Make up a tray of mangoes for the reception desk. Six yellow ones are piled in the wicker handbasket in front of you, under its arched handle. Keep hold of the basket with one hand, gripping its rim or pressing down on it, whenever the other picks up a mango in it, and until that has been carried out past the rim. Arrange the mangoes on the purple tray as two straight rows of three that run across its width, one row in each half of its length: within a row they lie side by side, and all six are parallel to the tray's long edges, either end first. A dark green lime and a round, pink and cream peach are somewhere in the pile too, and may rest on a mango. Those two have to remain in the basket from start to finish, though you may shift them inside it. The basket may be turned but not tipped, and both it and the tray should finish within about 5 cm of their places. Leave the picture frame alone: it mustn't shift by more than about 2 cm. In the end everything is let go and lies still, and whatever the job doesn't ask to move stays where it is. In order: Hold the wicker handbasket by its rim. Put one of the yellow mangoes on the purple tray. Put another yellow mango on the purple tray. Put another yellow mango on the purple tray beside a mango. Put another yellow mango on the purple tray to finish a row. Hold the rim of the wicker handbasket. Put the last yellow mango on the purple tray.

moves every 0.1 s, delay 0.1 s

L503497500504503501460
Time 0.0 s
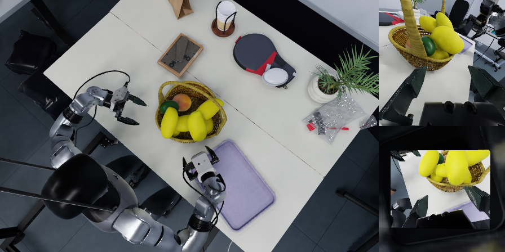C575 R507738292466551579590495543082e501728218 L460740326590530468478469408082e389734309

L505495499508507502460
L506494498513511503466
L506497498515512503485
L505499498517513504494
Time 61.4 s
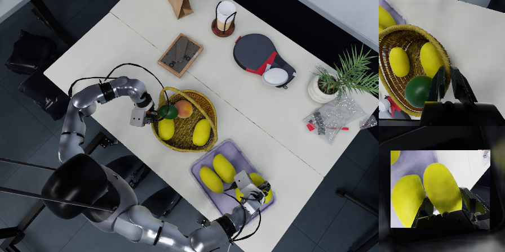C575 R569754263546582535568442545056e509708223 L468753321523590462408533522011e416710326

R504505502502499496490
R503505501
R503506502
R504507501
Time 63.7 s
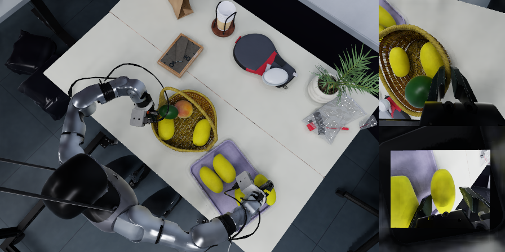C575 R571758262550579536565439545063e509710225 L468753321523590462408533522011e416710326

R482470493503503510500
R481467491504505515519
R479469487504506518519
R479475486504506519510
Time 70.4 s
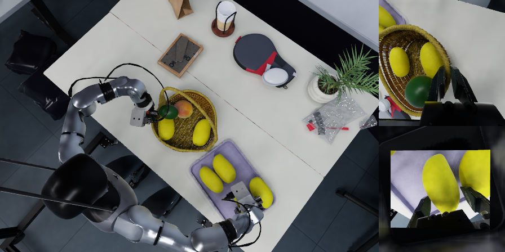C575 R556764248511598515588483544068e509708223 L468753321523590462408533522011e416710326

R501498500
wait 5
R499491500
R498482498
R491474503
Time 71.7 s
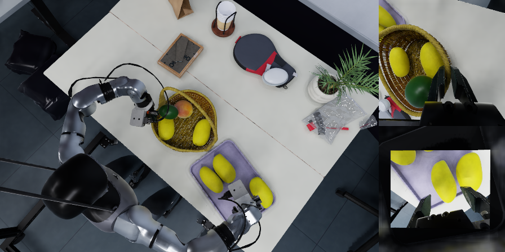C575 R551753249512598515589482543068e507700217 L468753321523590462408533522011e416710327

R471485528504502501500 L500500498500498500490e498493501
R472486529504502501500 L499500497500497500490e496492501
R471486530503502501500 L500500496500497500490
R471487531503502501500 L500500496500496501490
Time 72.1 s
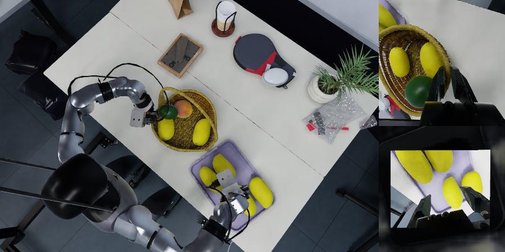C575 R542748257511598518590483541068e506697215 L468753321524590462408533520011e416709327

R472488531503502501500 L500500495500496500490
R471490532503501502500 L500500494500496500490
R472491532503502502500 L500500495500496500490
R474492532503503501500 L501500495500496500490
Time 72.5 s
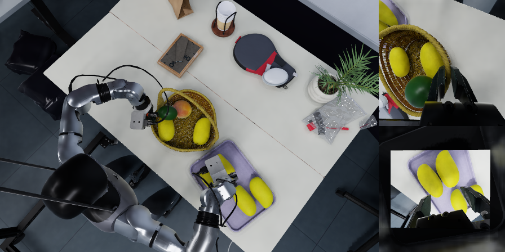C575 R531744269509597521591483538068e508698220 L468753319525589463407533515011e413708327

R476491532503503500500 L500500495500495500490
R478492533503505499500 L500500495500495500490
R480494533504507497500 L500500495500495500490
R481495533504508497500 L500500496500495500490
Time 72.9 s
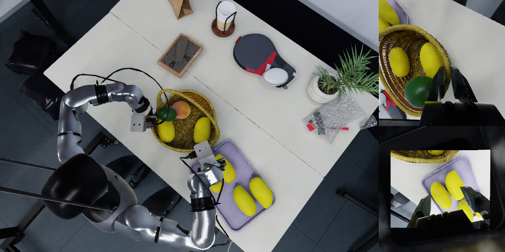C575 R521742281507597525593485535068e510701230 L468753317527589464406532510011e411707327

R483495534505509495500 L500500496500495500490
R485495537506511494500 L500500497500496500490
R487496536506513494500 L501500497500496500490
R486499533505514496500
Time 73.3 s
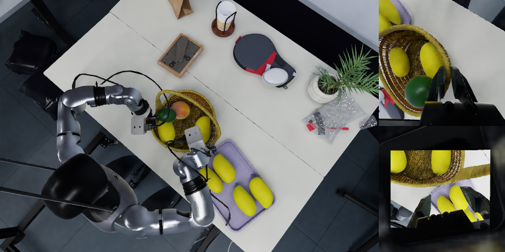C575 R515740294517594530594476524068e510703244 L468753316529589466406532505011e410706327

R483504530504513498500
R486505527504512497500
R492501517503508498500
R496500515503506498500
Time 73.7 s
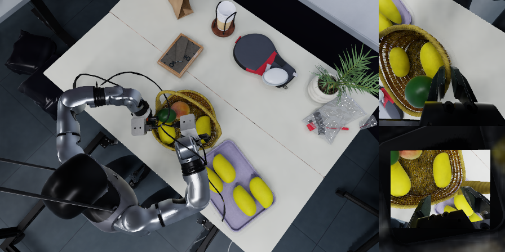C575 R511742304526592531595470509068e507700255 L469753315529589466405532503011e409706327

R500501516504505498500e495493508
R498503519505504498500e495492509
R500504516504504498500
R499504513503503498500
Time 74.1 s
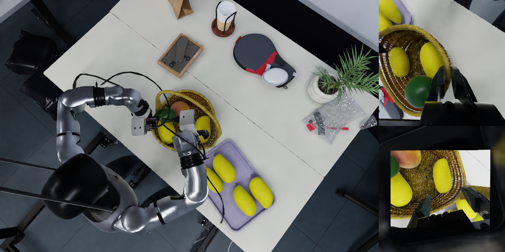C575 R511743308530590532595468501068e506700258 L469753315530589466405532503011e409706327

R499500513503502498500
R499500512503502498500
R499500512503502498500
R499499512504502498500
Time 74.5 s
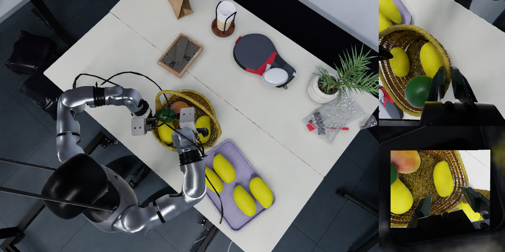C575 R511745311532589532595468497068e505700260 L469753315530589466405532503011e409706327

R499499509503501498500
R498499506
R498498504e498495502
R497499504e499495502
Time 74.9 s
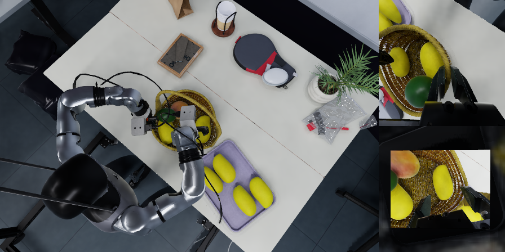C575 R511745313534588533594466494068e504701261 L469753315530589466405532503011e409706327

R497498504
R497497504
R498496503
R499497503
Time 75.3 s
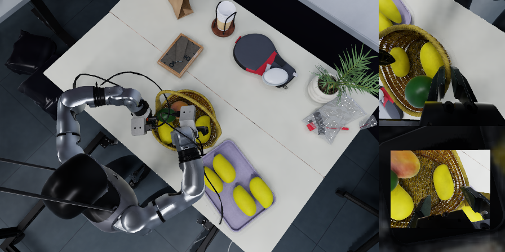C575 R511746313534588533594466494068e504700261 L469753315530589466405532503011e409706327

R500498502
hold
hold
hold
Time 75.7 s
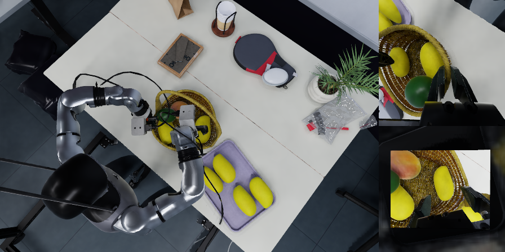C575 R511745313534588534594466494068e504700261 L469753315530589466405532503011e409706327

R502511504500498498500
R505522508501495496500
R509530511501496495500
R513531511500498496500
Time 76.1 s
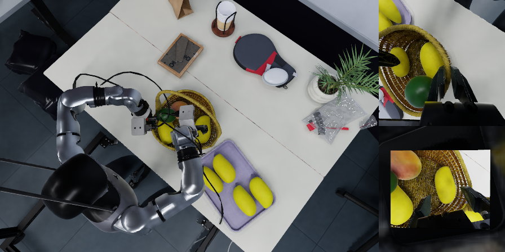C575 R511749315534587536593465497068e503702262 L469753315530589466405532503011e409706327

R512528511
R515525509
R511519506
R510514503
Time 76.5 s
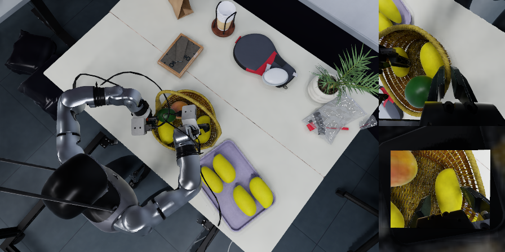C575 R514758319535586536593463499068e501706265 L469753315530589466405532503011e409706327

R506509500
R504506499
R503503499500500500460
R502503498500500500460
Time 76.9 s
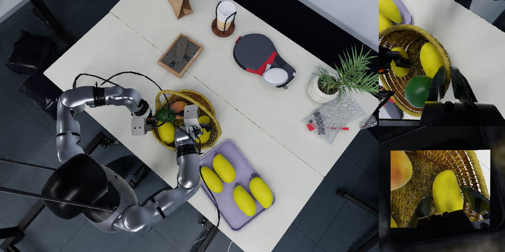C575 R516760320536586537593462498063e501707265 L469753315530589466405532503011e409706327

R501504498499500500460
R502503498499501499460
R502503497499501499460
R501503497499500500460
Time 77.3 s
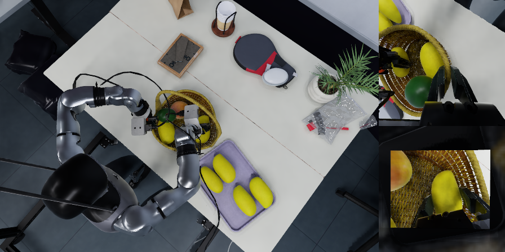C575 R516760320536586537593462498057e501707265 L469753315530589466405532503011e409706327

R498494497
R497485496499498500490
R494471492499496500490
R491460492500494499490
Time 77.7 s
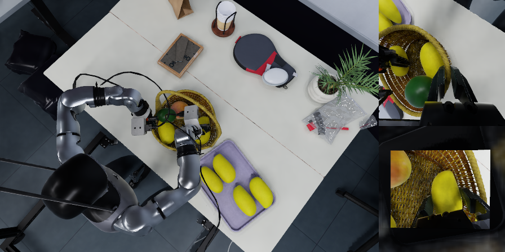C575 R516758319536586536592461500057e502705264 L469753315530589466405532503011e409706327

R489455486499491500490
R488455480498489501490
R492458474496487501490
R491462473495485502490
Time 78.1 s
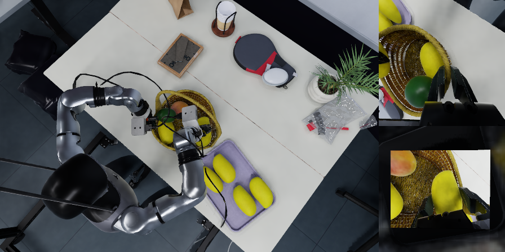C575 R515743313534586537592461509057e505696259 L469753315530589466405532503011e409706327

R492477483497489501490
R498491491499495499490
R497499500
R500497501
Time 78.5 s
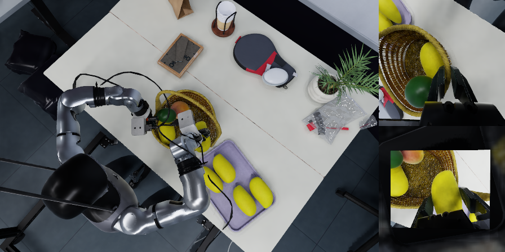C575 R513736307528588537590463521057e507690253 L469753315530589466405532503011e409706327

R500497502
R500497502
R500497502
R500497502
R500498502
R500498501
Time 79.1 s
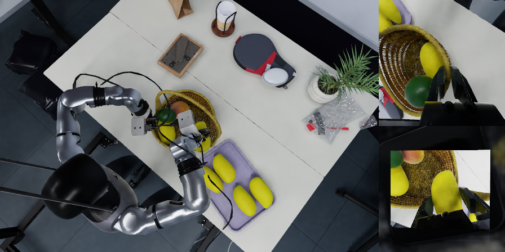C575 R513736307528588538590463521057e507690252 L469753315530589466405532503011e409706327

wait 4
R503491488500498500490
R506482475500497500490
R510482465499494501490
R507489463497491502490
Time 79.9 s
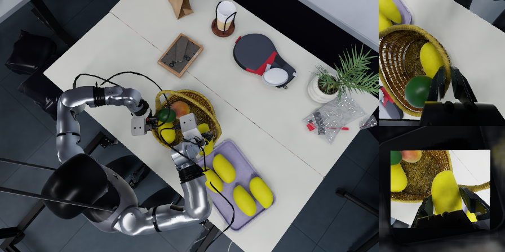C575 R515731302527587540590462520057e508687246 L469753315530589466405532503011e409706327

R508494463496489502490
R514503466495487503490
R519513470494485504490
R522518474495484504490
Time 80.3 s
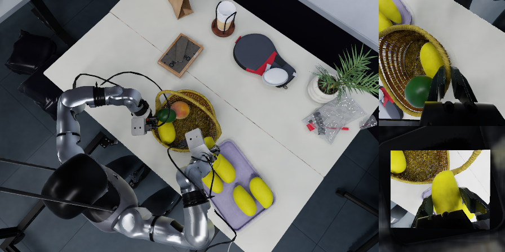C575 R520728290520589541589466531057e507685230 L469753315530589466405532503011e409706327

R527524484497485500490
R530527494501486495490
R531528501503487493490
R532526506505489492490
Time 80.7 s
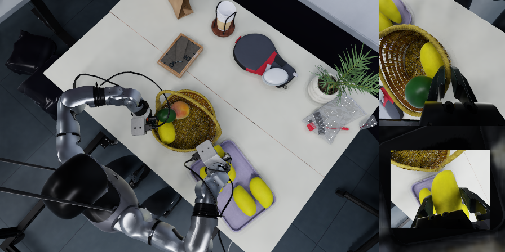C575 R530735285514589544582465545057e507689224 L469753315530589466405532503011e409706327

R532526511505490491490
R531526514505490491490
R521518508503494494490
R518519507502495497490
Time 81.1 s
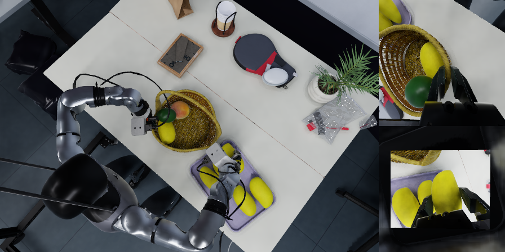C575 R540743289517584551572454552057e509693227 L469753315530589466405532503011e409706327

R518523505501496498490
R519527506501496499490
R515516501
R510514502
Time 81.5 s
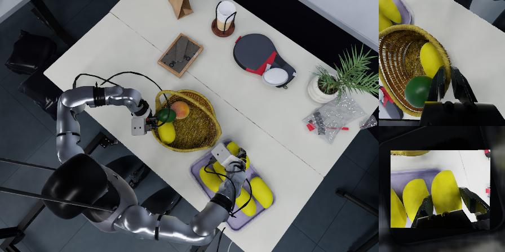C575 R546750292516583554567451556057e511698233 L469753315530589466405532503011e409706327

R508515501
R506517501
R506514500
R505511499
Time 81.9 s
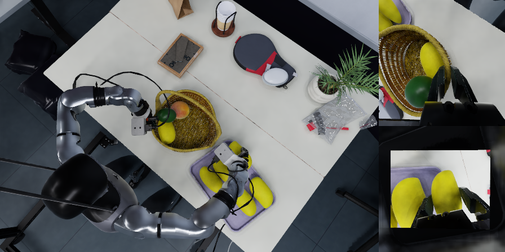C575 R548754294516582554566450556057e511702237 L469753315530589466405532503011e409706327

R503509500
R501509498
R499510497
R498511496
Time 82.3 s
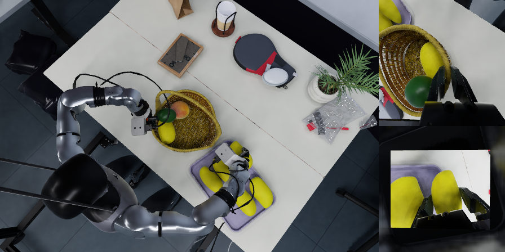C575 R549757294517582554566450556057e511704238 L469753315530589466405532503011e409706327

R497510497
R498508497499501501514
R498506497499501501508
R499506496498501501506
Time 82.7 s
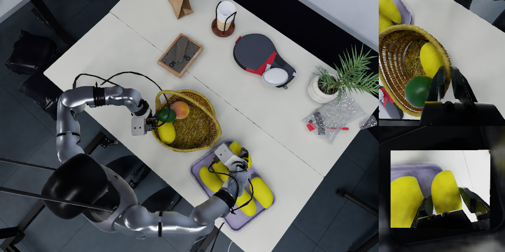C575 R549758294517582555566449555061e511704238 L469753315530589466405532503011e409706327

R499506496
R501506495
R500505496
R500504497
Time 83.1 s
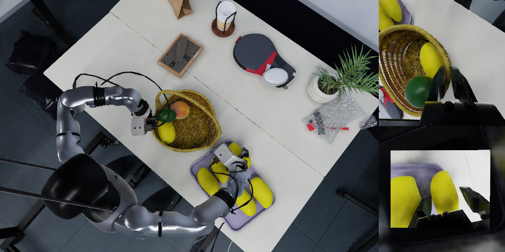C575 R549759294517582554566450555065e511705238 L469753315530589466405532503011e409706327

R499502499
hold
hold
hold
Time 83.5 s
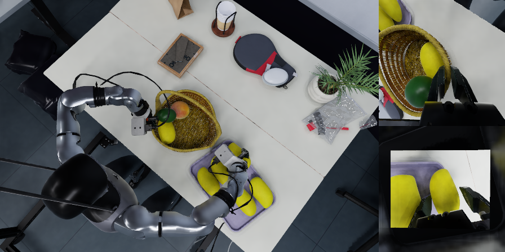C575 R549759293517583553567450556065e511705238 L469753315530589466405532503011e409706327

L501500498500497500490
L502500496500493500490
L504500493500489500490
L505500491500487500490
L507500491499487500490
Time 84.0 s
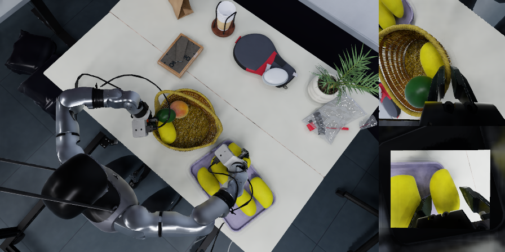C575 R549759293517583554567450555065e511705238 L469753314532590469405532495011e408706327

L507500492500487500490
L506500493500489500490
L505500493500491500490
L504500496500495500490
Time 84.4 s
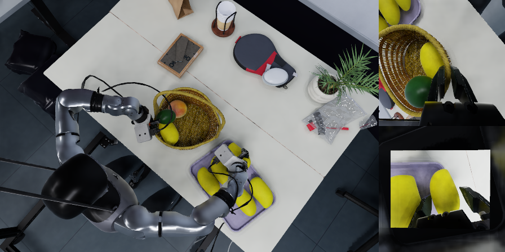C575 R549759293517583554567450556065e511705238 L472753311536589474407532481011e408705327

L502500498
L501500500500500501524
L501500502499501501524
L501501501499501501518
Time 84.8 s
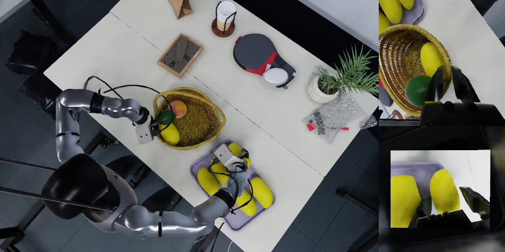C575 R549759293517583554567450556065e511705238 L472753311537589475408532478023e408705327

L499502499
L494489497
L488477496
L482467497496496501500
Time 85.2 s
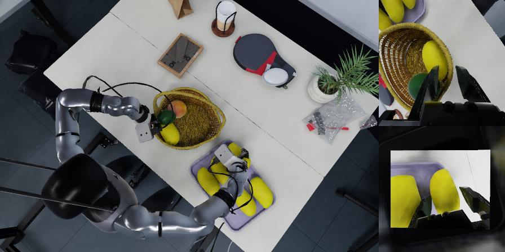C575 R549759293517583554567450556065e511705238 L472750312538589475408532477033e407704326

L479465497492492500500
L480468500488487499500
L483472503485485499500
L487479506484485498500
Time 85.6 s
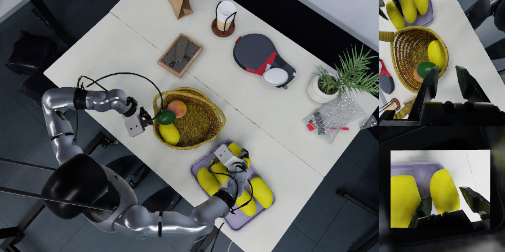C575 R549759293517583554567450556065e511705238 L465738313542586473412531463033e399698324

L490483510483484498500
L493489515483484498500
L496492517483484498500
L499495520483483498500
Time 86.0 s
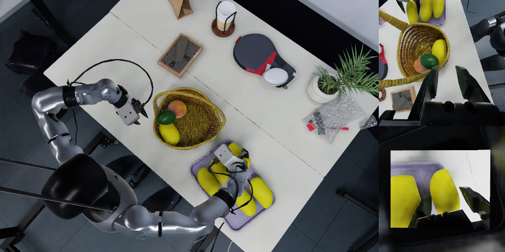C575 R549759293517583554567450556065e511705238 L463732317550580467422526444033e394696322

L500497523484482498500
L503499525484482498500
L505500526484482498500
L507502526485481498500
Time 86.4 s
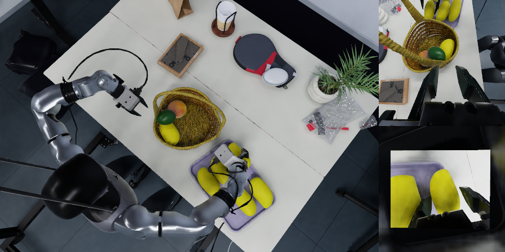C575 R549759293517583554567450556064e511705238 L464729326561571465438515423033e393697321

L507504526485480499500
L509505526485480499500
L510506526485480499500e511512506
L511508526486480500500e513513506
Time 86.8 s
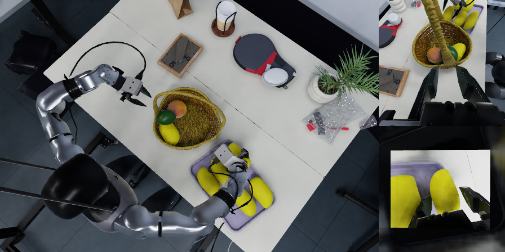C575 R549759293517583554567450556065e511705238 L467729336571564469458502409033e396699323

L513506526487480499500
L516504526488480498500
L516507526487480499500
L518509524487480499500
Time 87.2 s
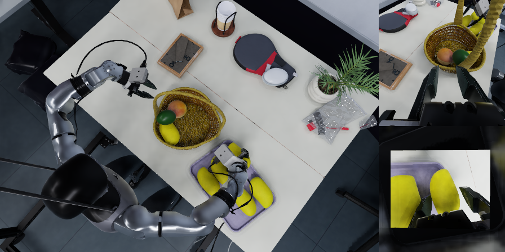C575 R549759293517583554567450556064e511705238 L473732345578559478481488402033e401703325

L520510524487480499500
L521513522488480499500
L522514519489482498500
L517511513492487499500
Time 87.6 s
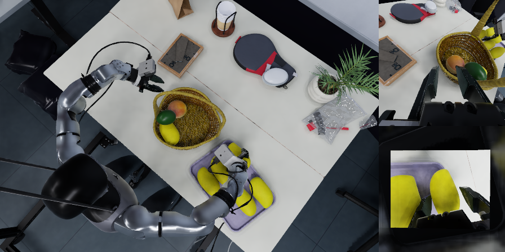C575 R549759293517583554567450556065e511705238 L480736353582556489505474403033e409706327

L514511508493491499500
L512512505494493500500
L512510502495494499500
L510509501497495499500
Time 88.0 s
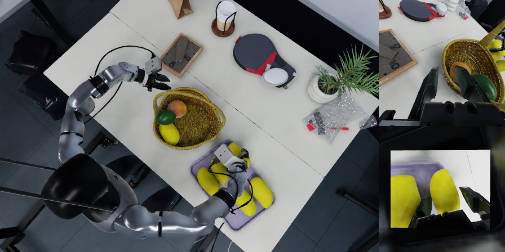C575 R549759293517583554567450556064e511705238 L485739356584554496517466407033e415709327

L508508501497497500500
L508507500498498500500
L507507500498498500500
L507506500499498500500
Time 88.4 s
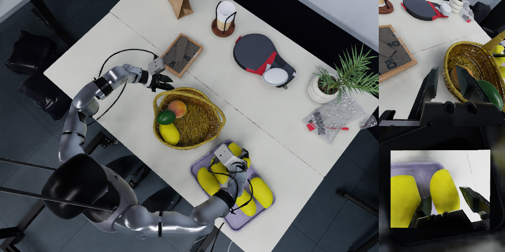C575 R549759293517583554567450556064e511705238 L488742357584554499522463410033e418711326

L508507499498498499500
L505506498
L503503498
L501502498
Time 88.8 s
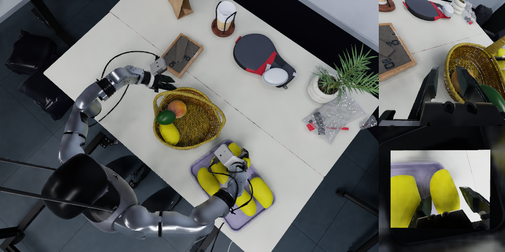C575 R549759293517583554567450556064e511705238 L489743358585553500524461411033e419712326

L501502497
L502501497
L502502496
L501502497
L501501498
L500501498
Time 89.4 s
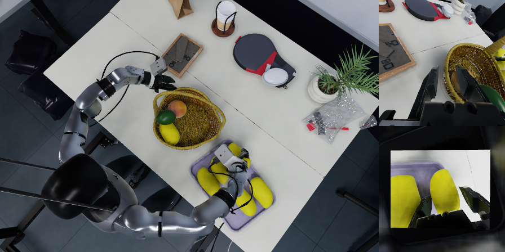C575 R549759293517583554567450556064e511705238 L490744358585553500524461411033e419712326

hold
hold
hold
hold
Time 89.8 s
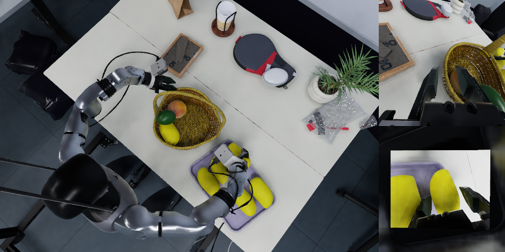C575 R549759293517583554567450556064e511704238 L490744357585553499523461411033e420712326

R498492496 L503508501499499501500
R496485491 L507515500
R488477493499501504500 L510519500
R485473495497503508500 L511518499500499500500
R474474504496504513509 L508515500
